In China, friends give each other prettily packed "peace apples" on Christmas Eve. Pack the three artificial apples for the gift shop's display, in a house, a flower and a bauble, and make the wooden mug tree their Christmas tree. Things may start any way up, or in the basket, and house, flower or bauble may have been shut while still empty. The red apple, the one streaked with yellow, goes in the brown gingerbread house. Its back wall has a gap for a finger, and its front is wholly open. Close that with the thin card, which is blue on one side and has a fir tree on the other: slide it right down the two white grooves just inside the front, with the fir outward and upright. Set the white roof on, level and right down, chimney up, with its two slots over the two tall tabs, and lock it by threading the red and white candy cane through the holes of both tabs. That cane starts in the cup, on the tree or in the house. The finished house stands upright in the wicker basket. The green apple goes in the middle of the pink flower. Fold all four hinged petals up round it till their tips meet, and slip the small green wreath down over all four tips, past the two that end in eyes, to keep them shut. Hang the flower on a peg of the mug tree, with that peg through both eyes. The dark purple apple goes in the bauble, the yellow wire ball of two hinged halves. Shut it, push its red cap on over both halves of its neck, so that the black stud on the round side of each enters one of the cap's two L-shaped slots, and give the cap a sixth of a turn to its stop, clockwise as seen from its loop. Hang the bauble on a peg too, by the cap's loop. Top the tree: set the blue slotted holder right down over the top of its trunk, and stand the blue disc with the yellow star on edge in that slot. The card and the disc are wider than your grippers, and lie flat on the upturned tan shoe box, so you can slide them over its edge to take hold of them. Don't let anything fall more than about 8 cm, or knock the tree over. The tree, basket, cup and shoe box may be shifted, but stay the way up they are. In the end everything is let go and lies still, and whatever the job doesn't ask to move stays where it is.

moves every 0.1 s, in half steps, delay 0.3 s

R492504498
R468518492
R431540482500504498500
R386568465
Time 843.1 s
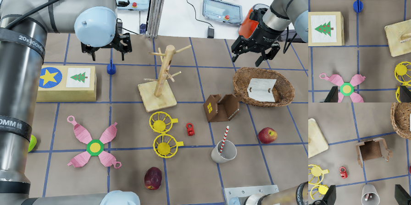C559 R604648383497600494600502491087 L483646372504600505599496510088

R341596442500508496500
R305622414502510496500
R340600424502508496500
R322614395502510496500
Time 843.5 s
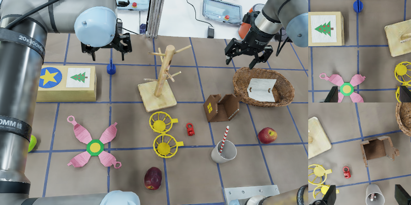C559 R595653380498600494599501490087 L483646372504600505599496510088

R310628364502510496500
R347604383502508498500
R333622348502510498500
R331634314504510498500
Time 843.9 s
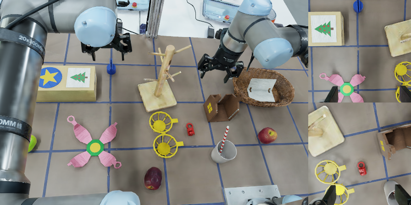C559 R573667370499600495599500486087 L483646372504600505599496510088

R365608344502508498500
R365620310504510498500
R375626284504512498500
R406600322502510498500
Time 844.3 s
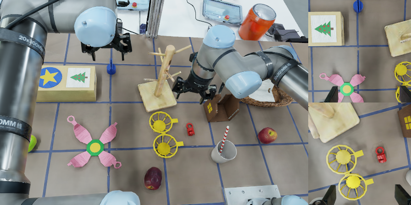C559 R552681351500600497598499482087 L483646372504600505599496510088

R416608301502510500500
R430606289504510500500
R443608280504510500500
R459602287504508500500
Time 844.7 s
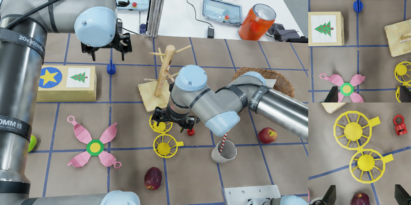C559 R538696325500600498597499477087 L483646372504600505599496510088

R475586314502508500500
R488564359502506500500
R495542408
R499524448
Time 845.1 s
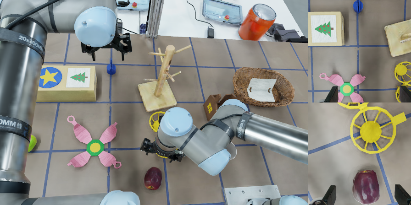C559 R532707303500600499597500474087 L483646372504600505599496510088

R500512474
R501506488
R500504494
hold
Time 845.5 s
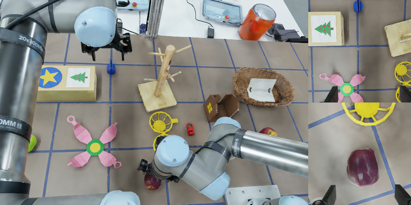C559 R531712292500600500596500472087 L483646372504600505599496510088

hold
hold
hold
hold
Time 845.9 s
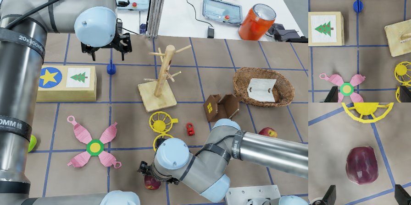C559 R531712291500600500596500472087 L483646372504600505599496510088

hold
R500510506500494500500
R499522510500490500500
R501532514500484500500
R501538518500482500500
R503542520500480500500
R501538518500482500500
R501540514500486500500
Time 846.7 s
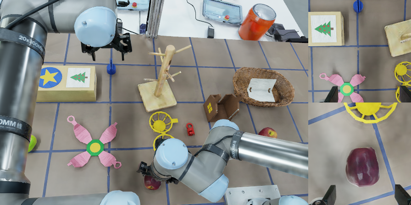C559 R531716293500600500597500478087 L483646372504600505599496510088

R501542510500490500500
R502546508500492500500
R502548506
R502548504
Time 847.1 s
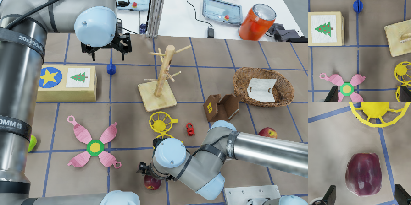C559 R531721294500600500599500484087 L483646372504600505599496510088

R500542504
R500542502
R500542502
R500534502
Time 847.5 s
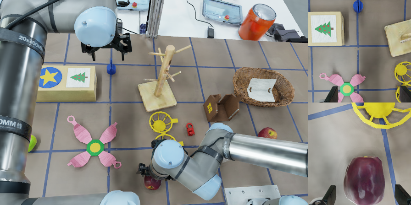C559 R531726295500600500599500486087 L483646372504600505599496510088

R500524502500498500460
R500514502500498500460
R500508500500498500460
R502504500
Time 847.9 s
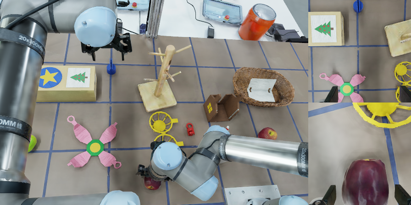C559 R531730295500600500599500486087 L483646372504600505599496510088

R502502500500500500460
R504494498500500500460
R504492498500500500460
R502492500500500500460
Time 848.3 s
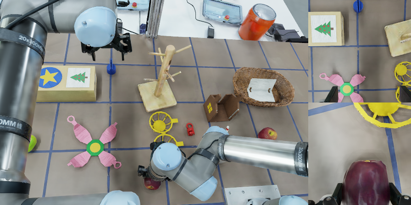C559 R531731295500600500599500486068 L483646372504600505599496510088

R502494500500500500460
R502496500
R500496500
hold
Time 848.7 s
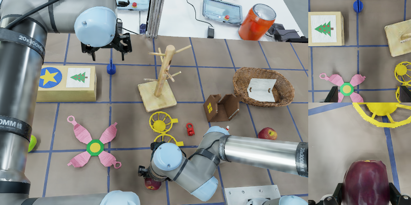C559 R532730295500600500599500486068 L483646372504600505599496510088

hold
R500486500
R500474500
R500464502
R498456502
R498452502
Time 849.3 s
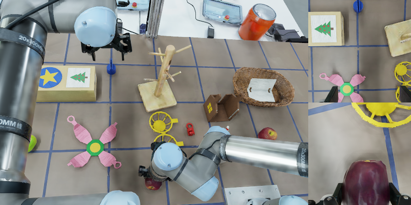C559 R532729295501600500599499486068 L483646372504600505599496510088

R498450502
R498450500
R498450500
R498450500
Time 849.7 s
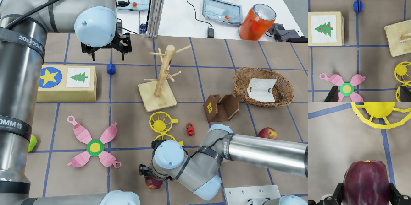C559 R532723295501600500599499486068 L483646372504600505599496510088

R498450500
R498462500
R498474500
R498486500
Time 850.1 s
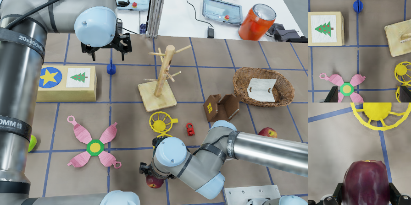C559 R532717295501600500599499486068 L483646372504600505599496510088

R498492500
hold
hold
hold
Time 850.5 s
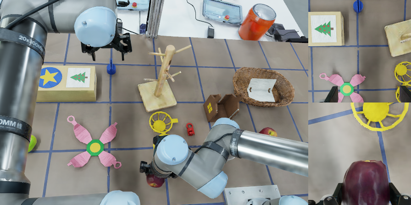C559 R532715295500600500599499486068 L483646372504600505599496510088

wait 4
R502504500
R502504498
hold
hold
hold
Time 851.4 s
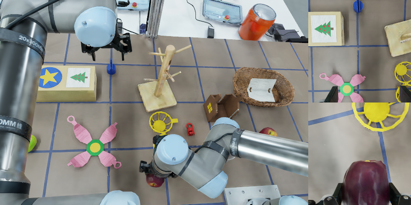C559 R532715295500600500599500486068 L483646372504600505599496510088

hold
R505500522500504500490
R518500575500516500490
R540502641500530500490
R566502698500542500490
R583502721500548502490
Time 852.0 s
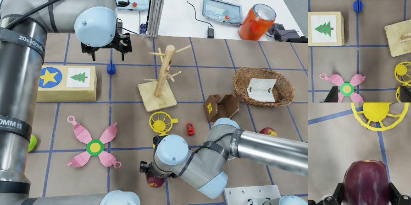C559 R532715296501600500599499485068 L483646372504600505599496510088

R583502695500542502490
R562500640500530502490
R541500587500518500490
R521498545500510500490
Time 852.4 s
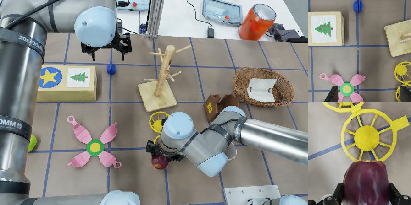C559 R541716321500600499594500467068 L483646372504600505599496510088

R511498523
R505498512
R502498506
R500498504
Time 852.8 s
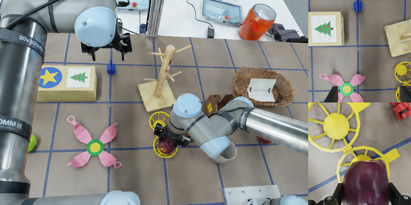C559 R545716329500600499592500462068 L483646372504600505599496510088

hold
hold
hold
hold
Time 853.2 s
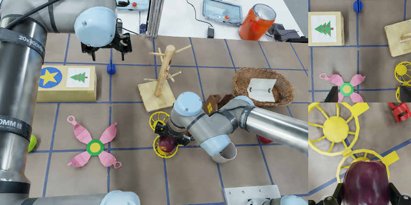C559 R545716330500600499592500461068 L483646372504600505599496510088

R500512498
R500524498
R500536498
R500544498
R500548498
R500550500
R500550500
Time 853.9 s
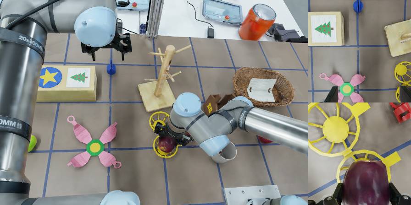C559 R545718330500600500592500461068 L483646372504600505599496510088

R500540498
R502538498
R502536498
R502528498
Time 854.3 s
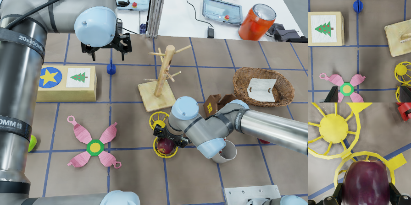C559 R545724330500600500592500461068 L483646372504600505599496510088

R502520498500500500514
R502512500500500500510
R500506500500500500510
R500504500500500500510
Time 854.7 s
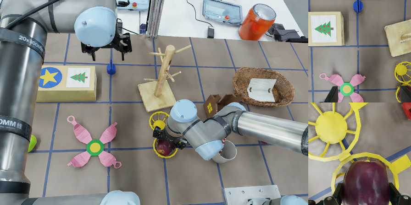C559 R545728330500600500592500461068 L483646372504600505599496510088

R500500500500500500510
hold
hold
hold
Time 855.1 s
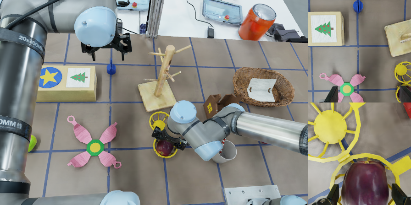C559 R545729330500600500592500461078 L483646372504600505599496510088

hold
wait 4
R500488502
R500476500
R500466500
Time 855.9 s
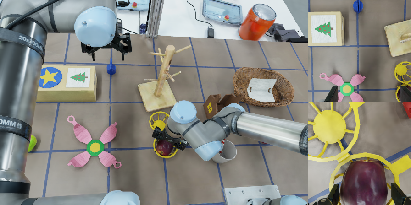C559 R545728330500600499592500461078 L483646372504600505599496510088

R500458500
R500454500
R500452500
R500456500
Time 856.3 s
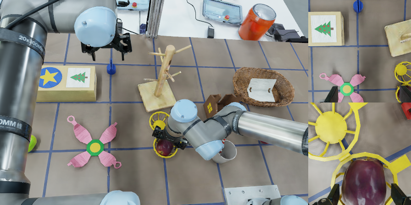C559 R545725330500600500592500461078 L483646372504600505599496510088

R500468500
R500480498
R500490498
R500496498
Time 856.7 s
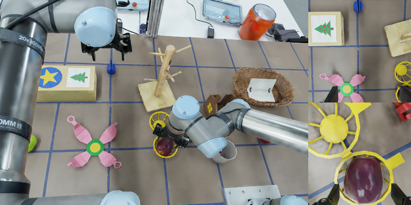C559 R545720330500600500592500461078 L483646372504600505599496510088

hold
hold
hold
R498500500
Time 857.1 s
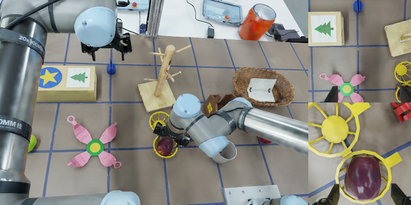C559 R545718330500600500592500461078 L483646372504600505599496510088

R498500502500496500500
R498500506500490500500
R495500510500482500500
R495500512500476498500
R495502516500468498500
R493502522500462498500
R493502524500454498500
R490502527500448498500
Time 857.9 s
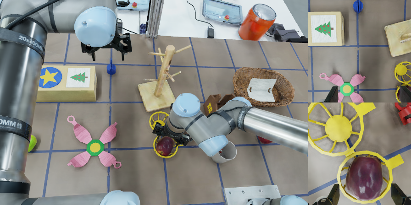C559 R544718331500600500595500468078 L483646372504600505599496510088

R490500531500442496500
R490500535500436496500
R488500537500432496500
R488502539500426496500
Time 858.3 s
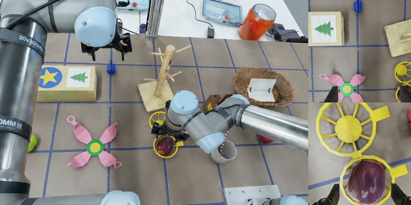C559 R543718333501600500599499488078 L483646372504600505599496510088

R488502541500424496500
R487502543500420496500
R487504545498416494500
R485504547498414494500
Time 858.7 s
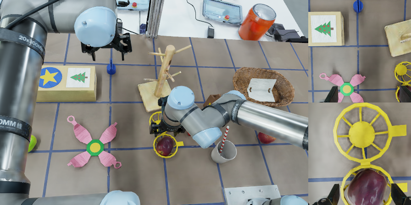C559 R541718338502600501599498517078 L483646372504600505599496510088

R485504547498412494500
R485504549498410494500
R485504549498410494500
R487506549496408494500
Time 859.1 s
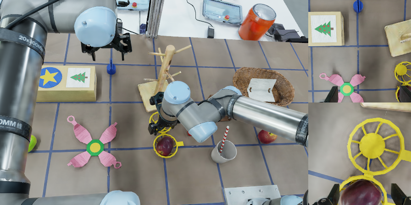C559 R540718343504600502587496550078 L483646372504600505599496510088

R487506551496408494500
R487506551496408492500
R487506549496410492500
R487506549496412492500
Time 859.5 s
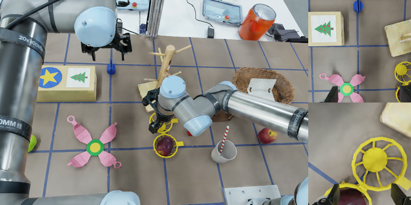C559 R537718350506600503558494581078 L483646372504600505599496510088

R487506547496412492500
R489508547496416494500
R489508545496418494500
R489508543496420494500
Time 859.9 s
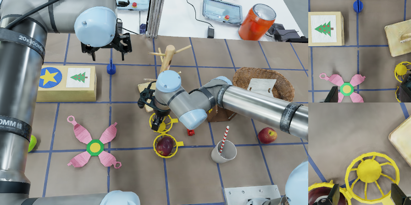C559 R536718355507600504528494596078 L483646372504600505599496510088

R492508542494424494500
R492508540494428494500
R492508538494434494500
R492508534496440494500
